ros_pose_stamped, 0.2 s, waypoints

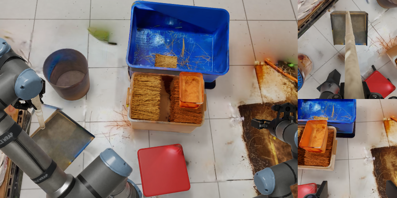R 373 -372 690, 52 1 -86, -2 -100 -2, 88. L 402 525 799, -12 -9 -99, 78 -63 -3, 29. Camera -3 185 1791, 39 -7 -92, -2 -100 6
right_pose: {position: {x: 0.3729, y: -0.3724, z: 0.6903}, orientation: {x: -0.963, y: 0.015, z: -0.269, w: 0.008}}
right_gripper: {position: 0.0876}
left_pose: {position: {x: 0.4022, y: 0.5247, z: 0.7990}, orientation: {x: 0.899, y: 0.431, z: -0.073, w: 0.017}}
left_gripper: {position: 0.0295}

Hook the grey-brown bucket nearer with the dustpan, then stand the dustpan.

left_pose: {position: {x: 0.3915, y: 0.5913, z: 0.7237}, orientation: {x: 0.868, y: 0.463, z: -0.166, w: 0.063}}
left_gripper: {position: 0.0003}
